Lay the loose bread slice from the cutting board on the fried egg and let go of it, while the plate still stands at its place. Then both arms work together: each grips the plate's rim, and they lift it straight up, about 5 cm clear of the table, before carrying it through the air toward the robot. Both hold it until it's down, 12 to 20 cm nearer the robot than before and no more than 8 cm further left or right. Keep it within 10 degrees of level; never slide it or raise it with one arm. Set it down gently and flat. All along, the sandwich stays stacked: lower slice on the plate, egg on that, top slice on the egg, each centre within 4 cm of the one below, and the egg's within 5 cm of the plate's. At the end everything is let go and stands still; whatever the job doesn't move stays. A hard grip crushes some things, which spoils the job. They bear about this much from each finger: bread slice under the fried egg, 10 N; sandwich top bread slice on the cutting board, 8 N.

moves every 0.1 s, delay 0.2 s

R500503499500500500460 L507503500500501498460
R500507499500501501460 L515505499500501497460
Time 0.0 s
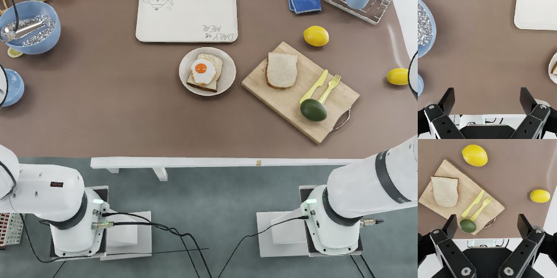C569 R609643416501599489600498498088e602589307 L409648414506599488600495504088e398591304

R499514498501502501460 L529510498499503494460
R499519497502502502460 L542515498499504491471
R497522497502503502460 L547518498499504489488
R496522495503504503460 L549519498499505489494
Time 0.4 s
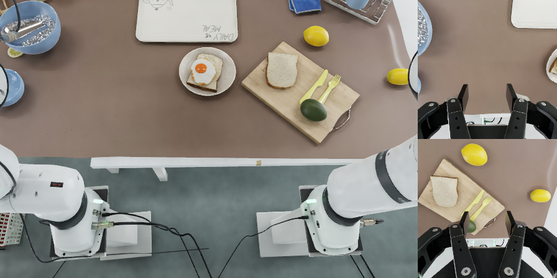C569 R610644416501599488600498498051e602589307 L413649413507599487600493503051e398591304

R495521493503504503464 L549519498499505488500
R494520491504504504479 L550519498499505488500
R494513490504503504493 L538514499500504490500
R494513489504504504500 L539514498500504490500
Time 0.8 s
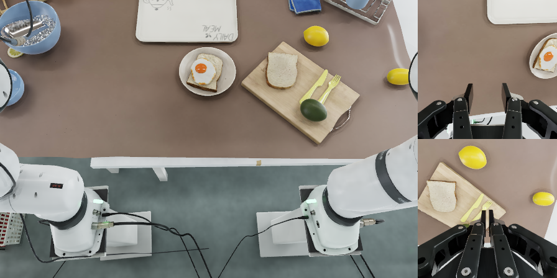C569 R610652417501599488600498496004e602589307 L426654413516597484599483499042e399591305

R493514489504504504500 L541514498500504489500
R493517489504504504500 L547516497500505488500
R493513490503504504500 L538514498500504491500
R493514490503504504500 L539515498500504491500
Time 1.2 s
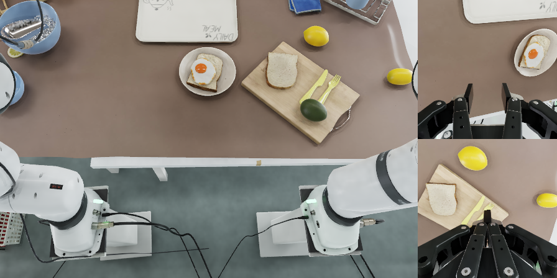C569 R610657416500599490600500494000e603588304 L438658412524595483597475495042e400592306

R493514491504504505500 L542515498500504490500
R494517491504504505500 L547516498499505488500
R494513491504504504500 L538513498500504490500
R495513490504504504500 L539514499500504490500
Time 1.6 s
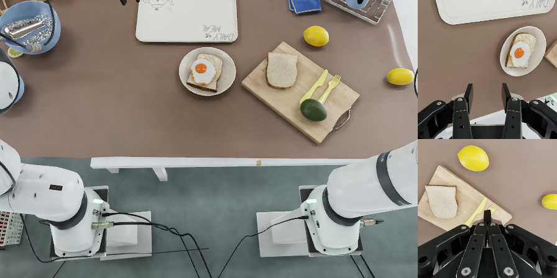C569 R609663415498600491600501492000e603588303 L449662411531593481594467492042e401592308

R494514491504504504500 L542514499500504489500
R494516490504504504500 L547515498499504488500
R494512491504504504500 L538513499499503490500
R494513491504504504500 L540514499499503490500
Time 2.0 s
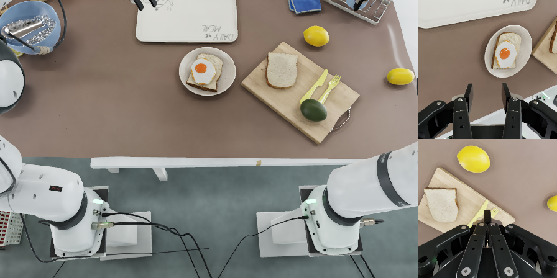C569 R609668414496600492599503490000e603588301 L460666411538590478591459489042e403593310

R494513491504504504500 L542514499500504489500
R494516491504505504500 L547515499500504488500
R495512491504504504500 L538512499500504490500
R495512491504504504500 L540513499500504490500
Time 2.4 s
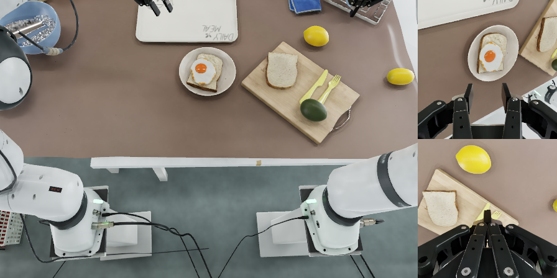C569 R608673413495600493599504488000e603587300 L471670410544586475586452486042e404595314

R495513491504504504500 L542513499500504489500
R495515491504505504500 L548513499500504488500
R495511491504504504500 L539511500500503490500
R495512491504504504500 L541512501499503490500
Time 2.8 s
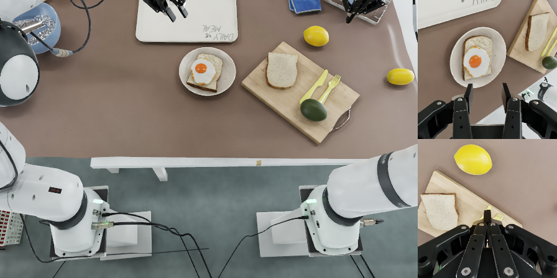C569 R608679412493600495599506486000e604587299 L482674409550582473581444483042e406597317

R495512491504504504500 L543511502499503489500
R495514491504505504500 L549511502499504487500
R496510492504504504500 L541508504500503489500
R496511492504505504500 L543510504500503489500
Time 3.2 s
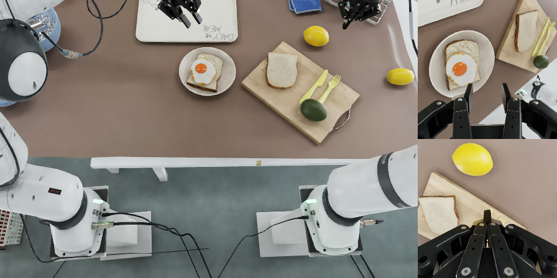C569 R607684411491600496598508484000e604587299 L493679408556577470576438481042e408599321

R496512492504505504500 L545510504500504489500
R496514491504505504500 L550511504499504487500
R496510492503504504500 L542508505499503489500
R496511492504504504500 L544509505499503489500
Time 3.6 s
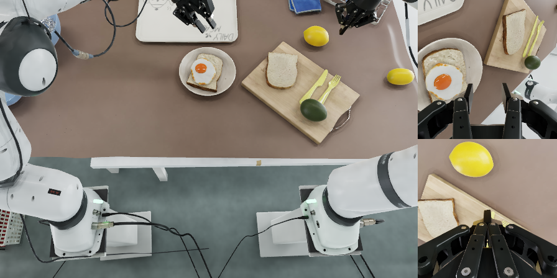C569 R607690411490599498598510481000e604587299 L504683407561572467570432479042e411602325

R496512493504504504500 L545510505500503488500
R497515493504504504500 L551510505500504487500
R497511493504504503500 L542508505500503489500
R497512493504504503500 L544509505499503489500
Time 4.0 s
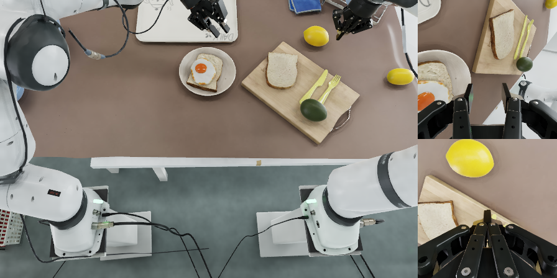C569 R606695409488599499597512479000e604587299 L514687406565566463563426477042e414607331

R497513494504504503500 L546509506499503488500
R497516494504504504500 L551510505499503487500
R497512494503503503500 L543508506499502489500
R498519495503503503500 L543513505499502489500
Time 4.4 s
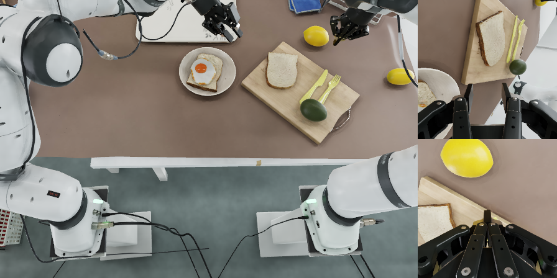C569 R606700408487599501596513477000e604587299 L525691405569560460556421476042e417613336

R498525497503503503500 L543517505500502489500
R499528498503502503500 L540516505500502490500
R499536499502501502500 L535525503500501492500
R500539501 L530529502500500493500
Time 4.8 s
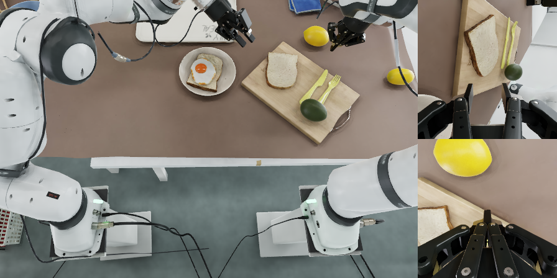C569 R606706407485599503595515474000e604587300 L536696404571555457549417475042e421620341

R500536502 L524527503500499494500
R499531503 L519524502500499495500
R498525503 L516519503500498495500
R497520503 L515515503500498496500
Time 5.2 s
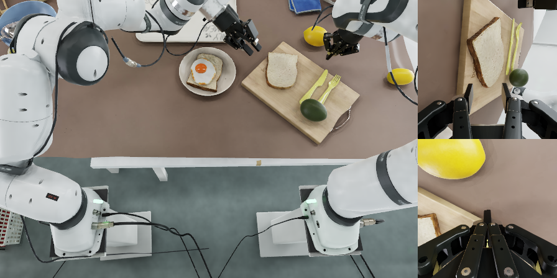C569 R606718406485599503595515473000e603589305 L542707403572552455546415475042e425628345

R496514503502499502500 L513510503500498496500
R496512502502499502500 L512505504501499496500
R496510502502499502500 L511500505501499496500
R497510502503499502500 L511498505501499496500
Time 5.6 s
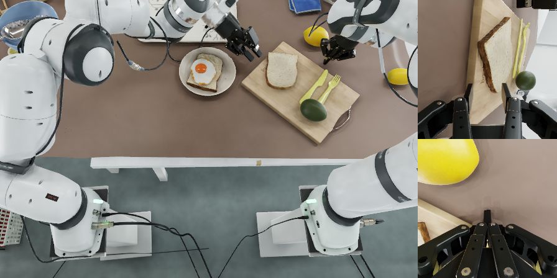C569 R606722406485599503595515472000e603590309 L543712403573552455546415475042e426630346

R497511502503499502500 L510498505501498496500
R497510502 L510498504501498496500
R497512501 L510498504500498497500
R497515501 L509498503500499497500
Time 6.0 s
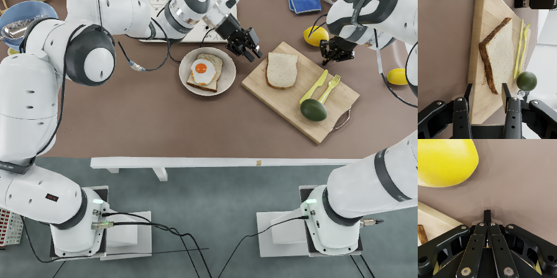C569 R606724406484599503595516473000e603590310 L544713403573552455545415475042e426631347

R497515500 L509498503500499497500
R498515500 L509497504500499497500
R498515499 L508497504500499497500
R498515499 L506499503
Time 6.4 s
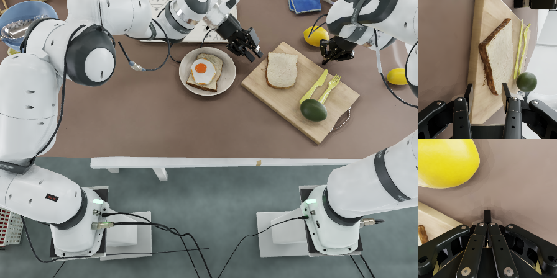C569 R606724407483599504595517473000e603590310 L545713403573551455545414475042e427632347

R498515499 L503500502
R498515499
R498515499
R498515499
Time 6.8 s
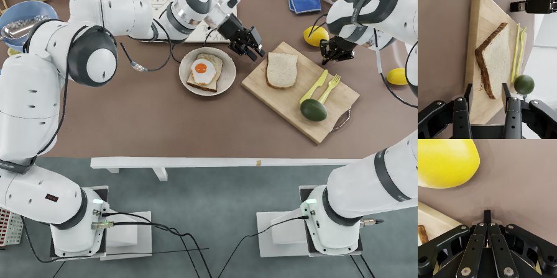C569 R606724407483599504595517473000e603590310 L546713404575550456543413475042e427633347

R498515499
R498515499
R498515499
R498515499
R498515499
R498515499
R498515499
R498507499 L499500499
R498500499 L500501499
R498485499 L500503498
R498470499 L501505497500501500500
R498460499 L501506497
R495448494 L502509496500502500500
R494442489 L503511496
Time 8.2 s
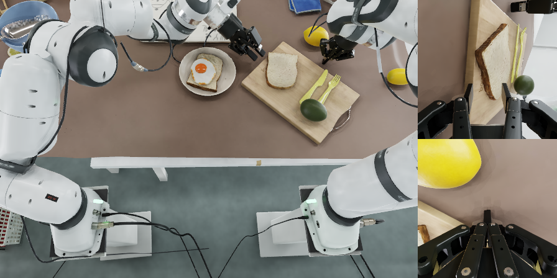C569 R606722407483598504595518473000e603590309 L547713404575550456543413475042e427633347

R495452487 L502510497
R488464477 L503510497500502500500
R480477467500499499500 L503510499
R480488467 L503509499
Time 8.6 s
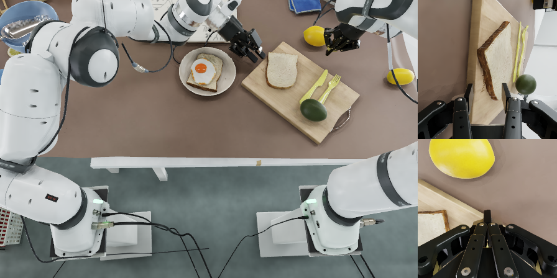C569 R604709407482598505595519474000e604587301 L547715403574549455542413475042e428634348

R476494461 L502509500
R474496458 L502508501
R478496461501499498500 L502507502
R478503462 L502506502
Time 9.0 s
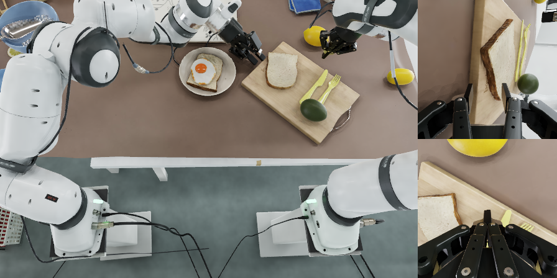C569 R597707400481598503595519475000e604586293 L547716402574549454542413475042e428635348

R480508466503499498500 L502505502
R486508474503500498500 L502505502
R488512481503500498500 L502504502
R490512489503501499500 L502504502
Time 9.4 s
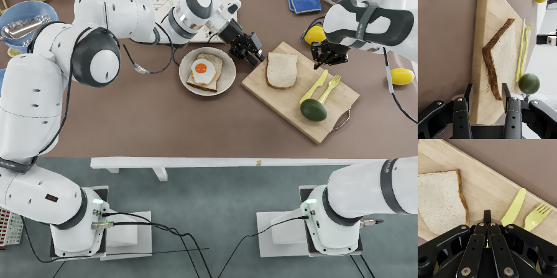C569 R590709390482598502595518476000e604586287 L547717402574549454542413475042e428635348

R491512493 L502504502
R491511497 L502503502
R491510500 L501503501
R491510502
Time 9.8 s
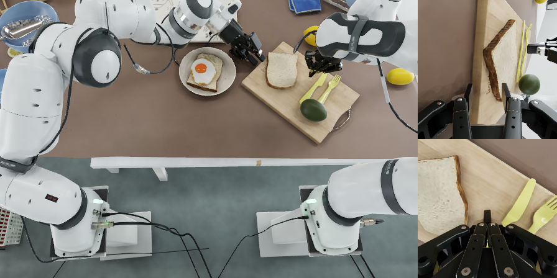C569 R588714387483598503596517477000e603586286 L547718402574549454542413475042e428636348

R492509503
R491509503 L498500500
R491509504 L498500500
R491507504 L498500499
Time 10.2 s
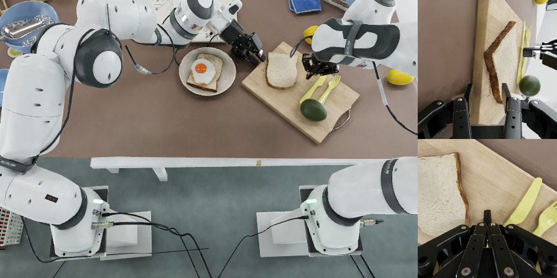C569 R586716386483599503596517478000e603586287 L548718403575549454541413475042e429637349

R492506504 L498500499
R493505504 L498500499
R494503503
R494502503
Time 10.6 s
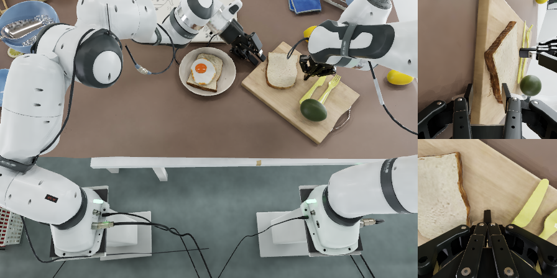C569 R585718387484599503596517478000e602586289 L548718403574549454542413474042e429637349

R495501503
R495500503
R495500503
R495500503
R497501502
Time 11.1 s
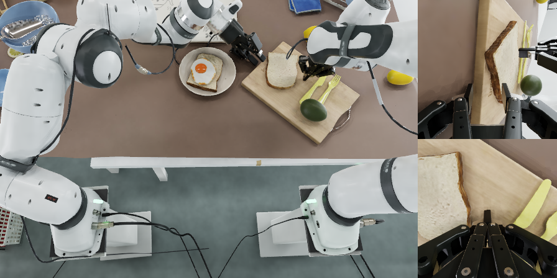C569 R584719387483599503596517477000e602586290 L548718403574549454542413473042e429637349

R499501501
hold
hold
hold
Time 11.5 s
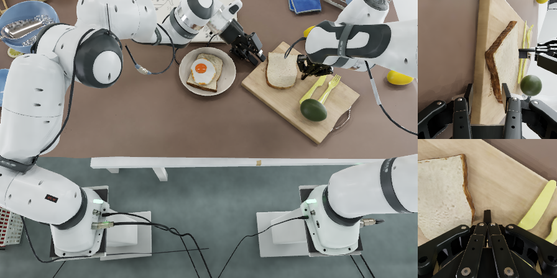C569 R583719388483598504595518476000e602586290 L548718403574549454542413474042e429637349

hold
hold
hold
hold
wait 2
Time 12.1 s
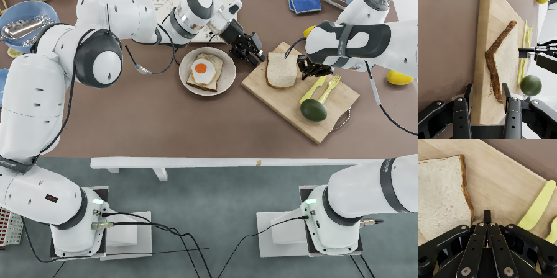C569 R583719388483598505595518476000e602586290 L548718403574549454542413474042e429637349

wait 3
R499499500
R497499501
R494499502
R491499504
R487499506
R485500508
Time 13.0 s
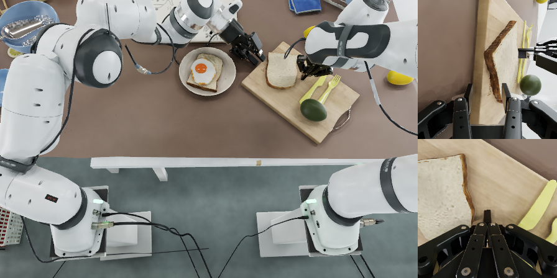C569 R583719388483598504596518476000e602586290 L548718403574549454542413474042e429637349

R482500509
R481500511
R480501512
R479501513
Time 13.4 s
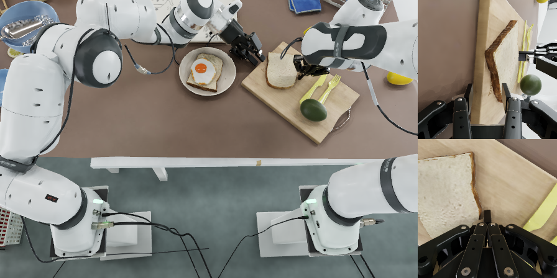C569 R580718388483598505596518477000e601586290 L548718402574549454542413474042e429637349

R478502513
R478502513
R479502513
R480502513
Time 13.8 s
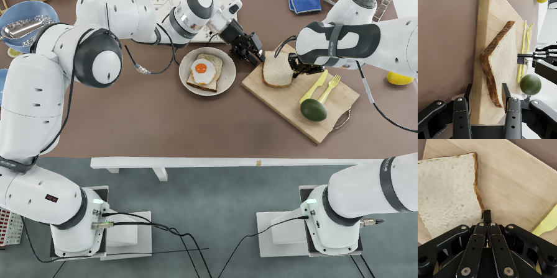C569 R576718389483598505596518477000e600586292 L548718402574549454542413474042e429636348

R483502512
R484502511
R484502510
R484502510
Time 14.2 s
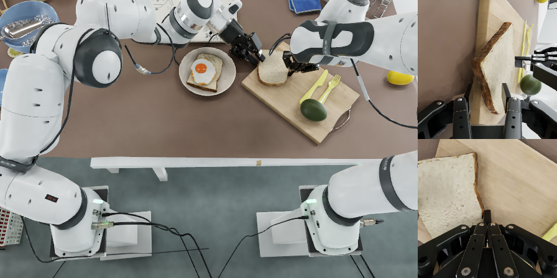C569 R572718391483598505596518477000e599586294 L547718402574549454542413474042e429636348

R485502509
R486502509
R488502508
R490502507
